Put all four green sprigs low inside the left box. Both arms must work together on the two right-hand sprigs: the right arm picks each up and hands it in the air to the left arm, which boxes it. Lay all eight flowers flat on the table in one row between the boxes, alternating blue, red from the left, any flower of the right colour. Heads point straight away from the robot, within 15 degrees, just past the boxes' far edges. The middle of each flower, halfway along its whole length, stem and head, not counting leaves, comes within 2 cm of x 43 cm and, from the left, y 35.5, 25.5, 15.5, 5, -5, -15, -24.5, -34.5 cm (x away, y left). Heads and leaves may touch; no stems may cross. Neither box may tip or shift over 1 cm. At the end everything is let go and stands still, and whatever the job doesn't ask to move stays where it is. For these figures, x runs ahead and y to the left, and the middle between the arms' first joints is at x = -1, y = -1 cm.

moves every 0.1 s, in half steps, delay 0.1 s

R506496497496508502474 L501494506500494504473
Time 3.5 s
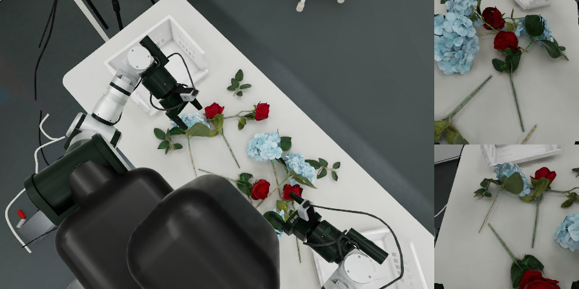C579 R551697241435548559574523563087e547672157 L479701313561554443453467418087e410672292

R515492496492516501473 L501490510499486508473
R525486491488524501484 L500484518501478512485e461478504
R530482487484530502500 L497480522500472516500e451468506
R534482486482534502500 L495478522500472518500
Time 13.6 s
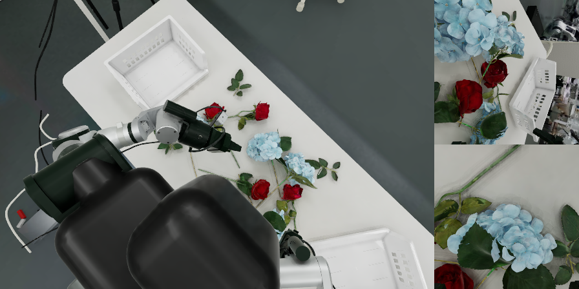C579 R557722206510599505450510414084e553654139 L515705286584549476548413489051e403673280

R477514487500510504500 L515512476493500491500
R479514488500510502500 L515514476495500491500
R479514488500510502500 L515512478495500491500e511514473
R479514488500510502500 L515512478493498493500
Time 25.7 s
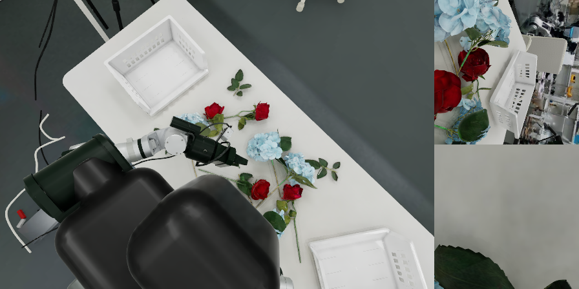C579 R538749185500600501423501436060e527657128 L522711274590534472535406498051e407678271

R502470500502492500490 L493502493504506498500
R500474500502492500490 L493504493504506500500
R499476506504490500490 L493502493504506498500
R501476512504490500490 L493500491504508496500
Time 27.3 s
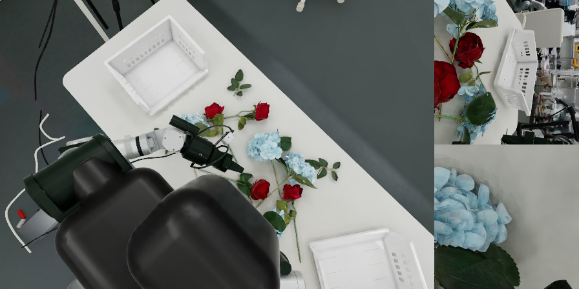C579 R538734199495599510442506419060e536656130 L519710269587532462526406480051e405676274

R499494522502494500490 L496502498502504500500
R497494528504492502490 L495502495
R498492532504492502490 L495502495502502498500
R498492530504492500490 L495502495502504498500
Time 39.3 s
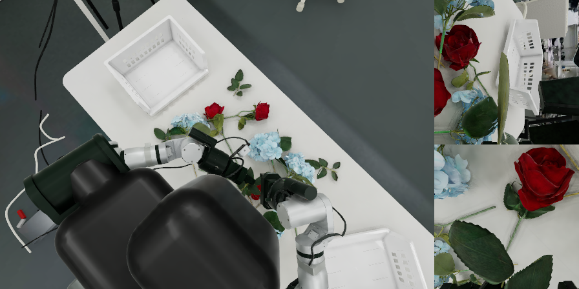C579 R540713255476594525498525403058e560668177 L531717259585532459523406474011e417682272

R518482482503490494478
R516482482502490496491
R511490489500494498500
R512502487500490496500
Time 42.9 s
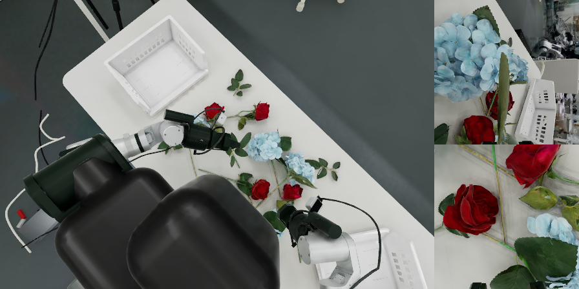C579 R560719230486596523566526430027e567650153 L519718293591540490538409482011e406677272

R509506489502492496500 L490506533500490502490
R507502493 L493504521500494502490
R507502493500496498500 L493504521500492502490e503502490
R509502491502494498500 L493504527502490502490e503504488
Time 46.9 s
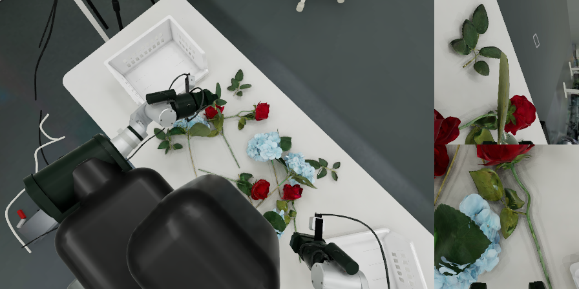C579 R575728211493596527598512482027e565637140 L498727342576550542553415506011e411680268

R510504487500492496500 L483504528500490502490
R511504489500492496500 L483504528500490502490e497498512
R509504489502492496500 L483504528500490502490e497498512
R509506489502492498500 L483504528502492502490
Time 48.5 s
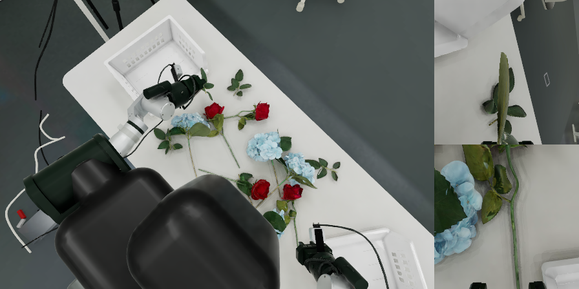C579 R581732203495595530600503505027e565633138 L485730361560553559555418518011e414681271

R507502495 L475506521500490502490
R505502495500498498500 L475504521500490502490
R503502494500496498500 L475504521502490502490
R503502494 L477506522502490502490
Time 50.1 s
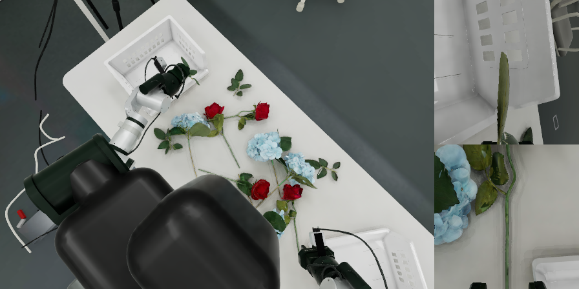C579 R583733200496595531599500512027e564632137 L467734376540555573554421530011e419682273

L474504519502490500490e499498508
L474506519500490502490
L475502521502490504490
L475502523502490502490
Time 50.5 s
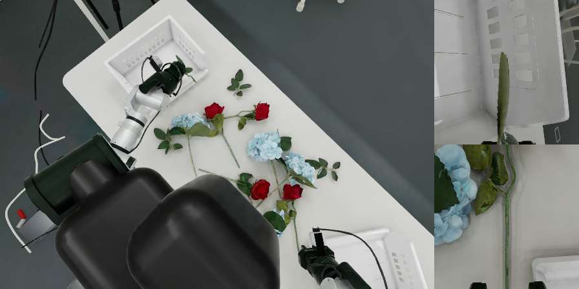C579 R583733200496595531599500512027e564632137 L463735379535555576553421533011e420682274

L476506519500490500490
L474504519500490502490
L473500521502490502490
L476504519502490500490
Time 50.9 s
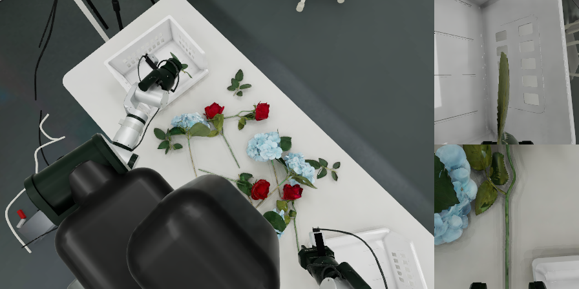C579 R583733200496595531599500512027e564632137 L458735383529555578552422536011e422683275

L484504512500494500490e495496509
L484506512500492500490e499498510
L478508516502492504490
L476510519502488502490
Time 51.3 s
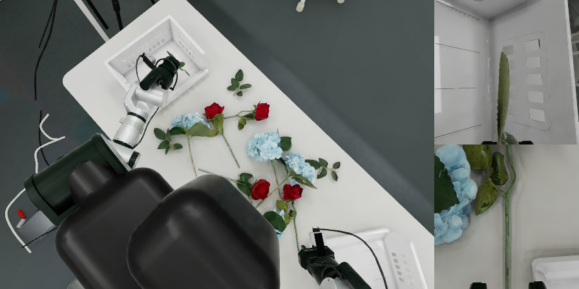C579 R583733200496595531599500512027e564632137 L454737386524555580550423538011e423683277

L478510520502488500490
L478510518500488502490
L476510517500488502490
L482508514502492500490
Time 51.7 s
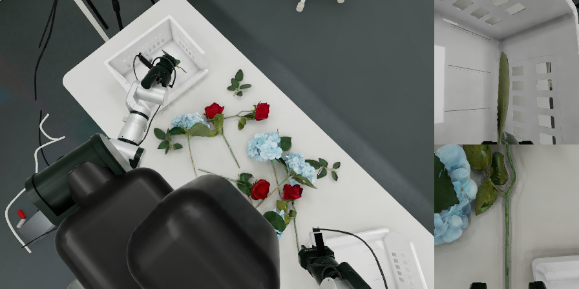C579 R583733200496595531599500512027e564632137 L450739389516555582549423542011e427683279

L491516511502494500490
L497522510
L501524510500496500490
L497520510
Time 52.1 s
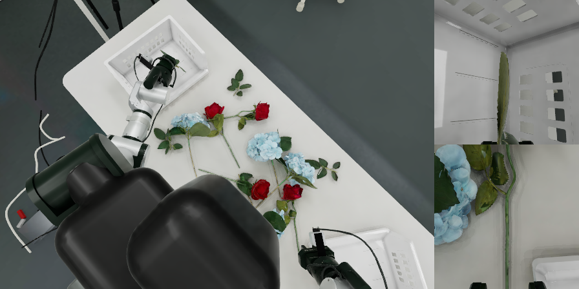C579 R583733200496595531599500512027e564632137 L448743391513555583548423543011e431683281

L499512510
L497510510
L497510512
L497510512
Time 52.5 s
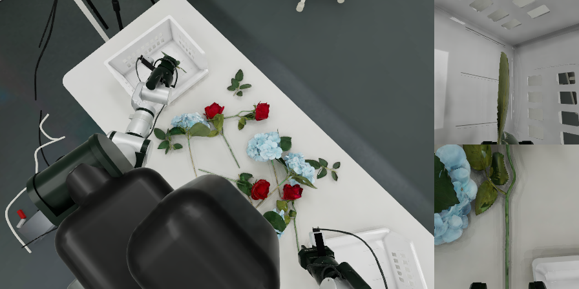C579 R583733200496595531599500512027e564632137 L448747392512555583548424544011e433682285

L499510512
L499510510
L499506510
L499506508
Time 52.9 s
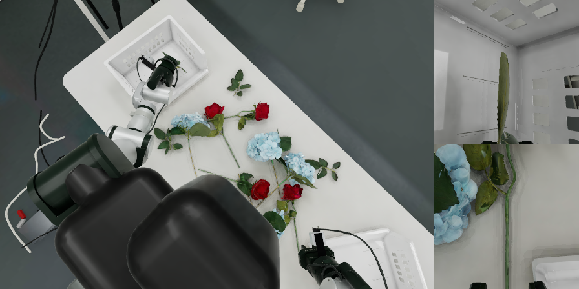C579 R583733200496595531599500512027e564632137 L448749394512555583548424544011e434680288

L499502506
L499502506
L499504508
L499504508
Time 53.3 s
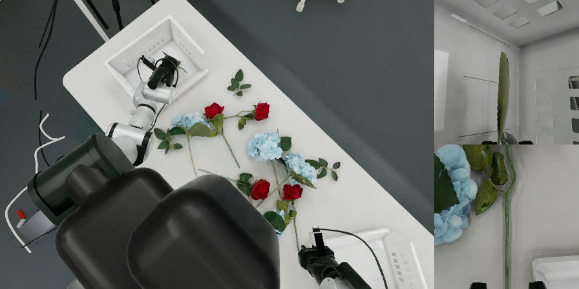C579 R583733200496595531599500512027e564632137 L449751394512555583548424544011e434679290

L497502506
L497502506
L497502506
L499502508
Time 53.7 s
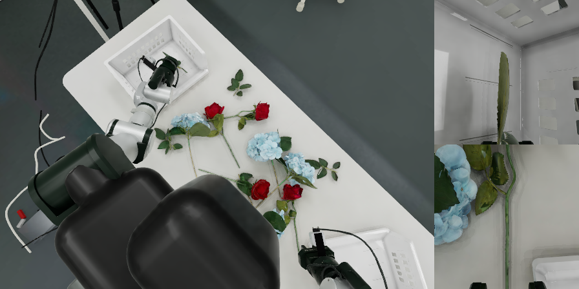C579 R583733200496595531599500512027e564632137 L449752395512555583548424544011e435678293

L497502508
L499500506
L497502506
L497502508
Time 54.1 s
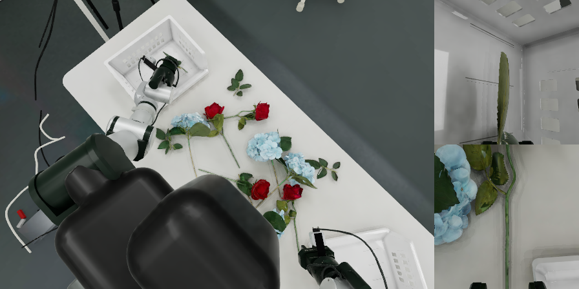C579 R583733200496595531599500512027e564632137 L449753395512555583548424544011e436677295

L497502508
L499500506
L497500506
L498500504
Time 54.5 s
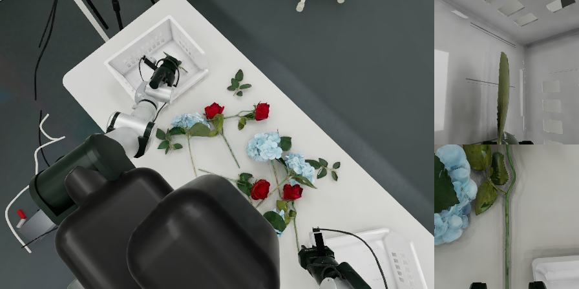C579 R583733200496595531599500512027e564632137 L449754396512555583548424544011e436676297

L498498504
L498496504
L498496504
L496498504
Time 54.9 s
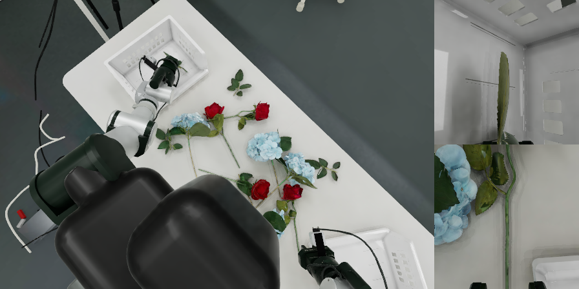C579 R583733200496595531599500512027e564632137 L449754396512555583548424543011e437676298

L496500502
hold
hold
hold
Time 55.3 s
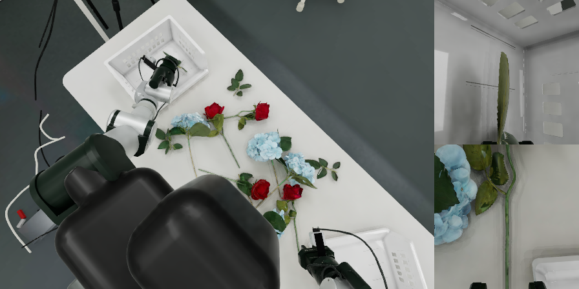C579 R583733200496595531599500512027e564632137 L449754397512555583547423544011e437675298

hold
L500500500500498500514
L500500500500498500514
L502502498500500500511
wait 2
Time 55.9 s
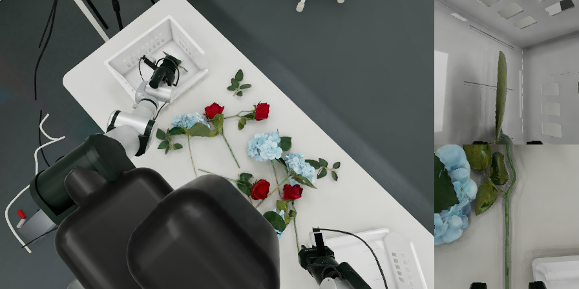C579 R583733200496595531599500512027e564632137 L449754396512555583547423544023e437676298

hold
hold
hold
hold
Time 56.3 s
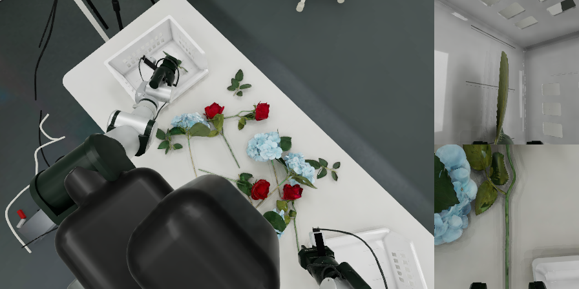C579 R583733200496595531599500512027e564632137 L449754397512554583547423544023e437676297

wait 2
L498484482
L496466463
L486460444500502500500
L485456440500506502500
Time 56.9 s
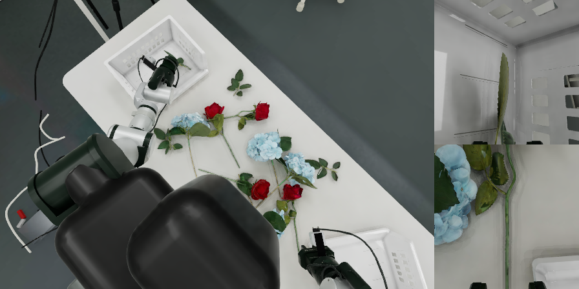C579 R583733200496595531599500512027e564632137 L448747391512554583547423543023e432681285

L490460445501518510500
L496466451502528516500
L493472459504532519500
L494472463504534519500
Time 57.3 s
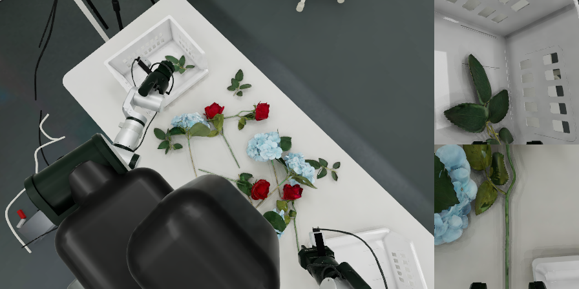C579 R583733200496595531599500512027e564632137 L448739383520554582558426534023e421682274

L494476461504534519500
L494476461504534519500
L494480461504534519500
L494480461504536521500
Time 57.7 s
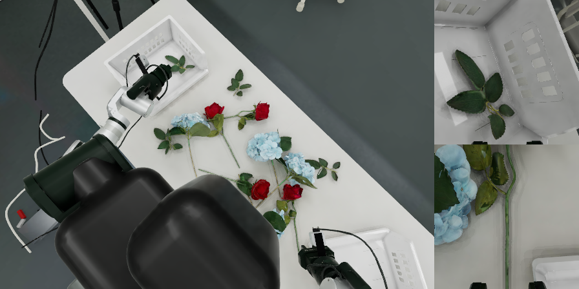C579 R583733200496595531599500512027e564632137 L447733376533554578574434515023e404676273

L494488463502532518521
L494492467502526514521
L496494469501522512512
L496496469501522512500
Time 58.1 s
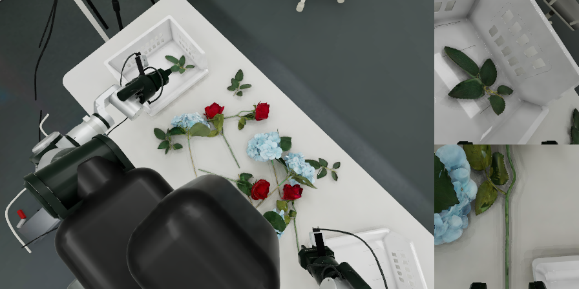C579 R583733200496595531599500512027e564632137 L446730370542556571582443497043e392666275

L498498468503524512500
L496502467501522512500
L496502467500524514500
L496502465502526514500
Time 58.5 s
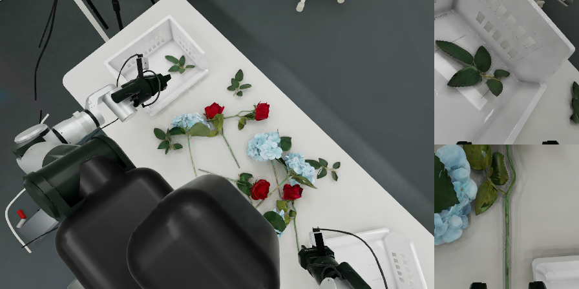C579 R583733200496595531599500512027e564632137 L446729364548559565585450482044e386658279

L496504469503522512500
L494506469502524514500
L496504467502530516500
L497504477501520510500
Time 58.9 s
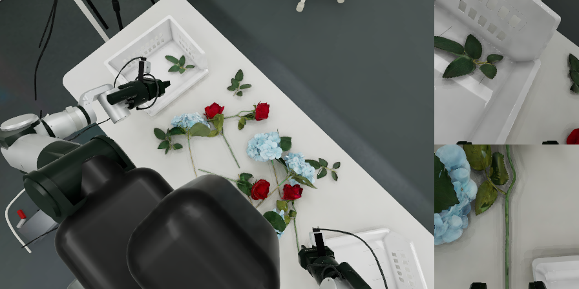C579 R583733200496595531599500512027e564632137 L445729358554563556584461462044e381649284

L496504479501520512500
L495504473502528516500
L495504471504534519500
L494506469504534519500
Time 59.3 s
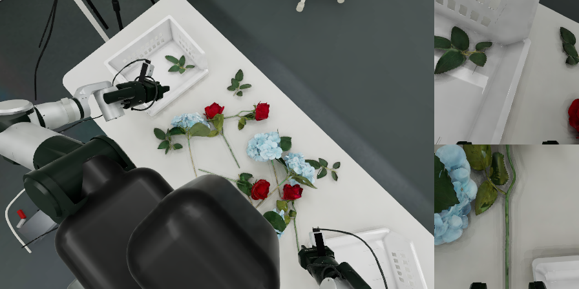C579 R583733200496595531599500512027e564632137 L445729354557567547579470446044e380641291

L493504473504534519500
L495504473502534520500
L495504475502534520500
L499502478504536519500
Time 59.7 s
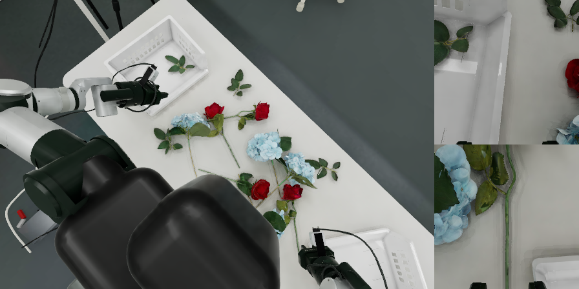C579 R583733200496595531599500512027e564632137 L444730350558573536568481430044e382633298

L497502477504534519500
L497502475504534519500
L497502473504534517500
L497502475504534517500
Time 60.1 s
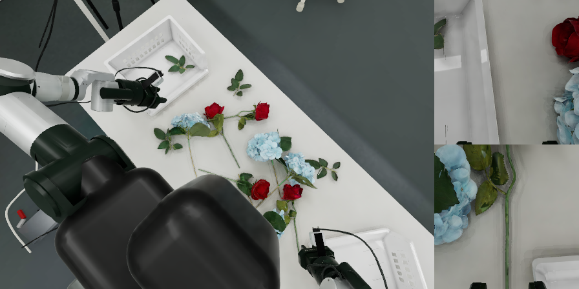C579 R583733200496595531599500512027e564632137 L444730345555580525550492414044e386625306

L497502473504534519500
L497500473504534519500
L495502471504534519500
L495502471504534519500
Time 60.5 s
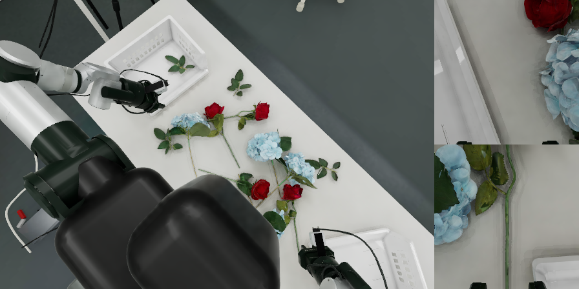C579 R583733200496595531599500512027e564632137 L443730340550586514528500404044e391619312

L496500469504532519500
L495500471504528517500
L497500477501520510500
L497502477501518510500
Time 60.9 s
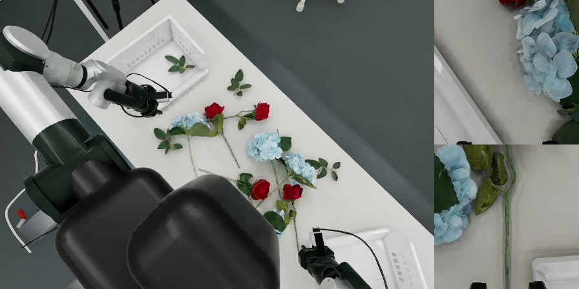C579 R583733200496595531599500512027e564632137 L442730334541591506505505400044e397614317

L497502473503522512500
L499502472503522512500
L499504476505522511500
L497506473503524512500
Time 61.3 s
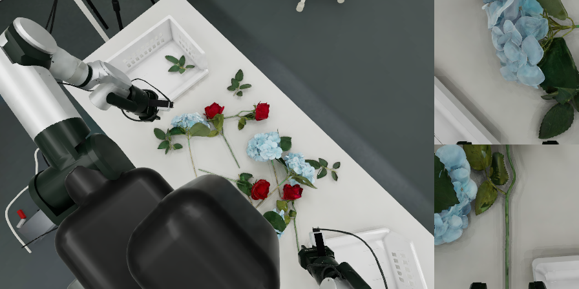C579 R583733200496595531599500512027e564632137 L441731329534594503490506401044e401611320

L497508473503522512500
L501510474503522510500
L499514472501522512500
L497514473501520512500
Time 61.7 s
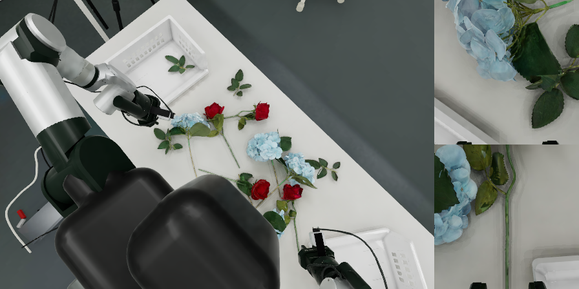C579 R583733200496595531599500512027e564632137 L440733323525597500471507405044e405612322

L501514476503520510500e498518500
L497518473503522512500e492524497
L493520471501516512500
L496512479499510508500
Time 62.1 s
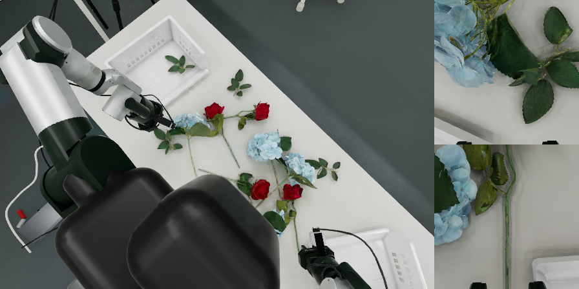C579 R583733200496595531599500512027e564632137 L440736319517599499456507410044e406615323

L498510484499512506500
L496514483501514508500
L496514479501514508500
L498512482499512506500e498518498
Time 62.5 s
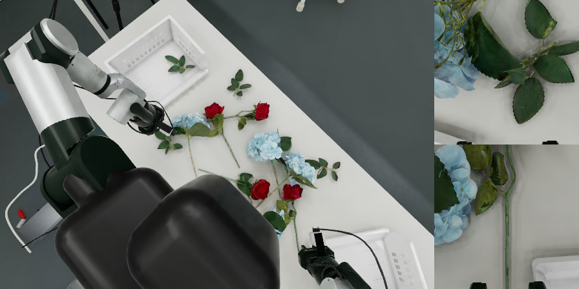C579 R583733200496595531599500512027e564632137 L439738317512599499448505415044e407617324

L498512484499512506500e496518498
L495508487500506504500
L495508487500504504500
L497508490501506506500
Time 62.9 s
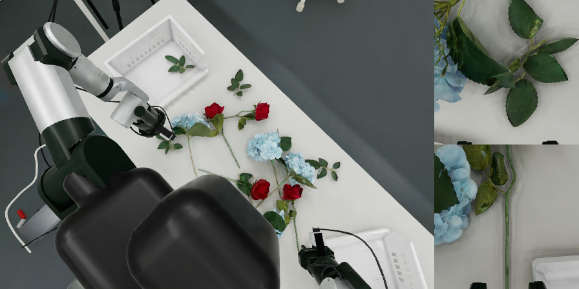C579 R583733200496595531599500512027e564632137 L439740315509600499443504418044e408620324

L498508486499508506500
L499508488500508504500
L497508488500506504500
L497506490500506504500
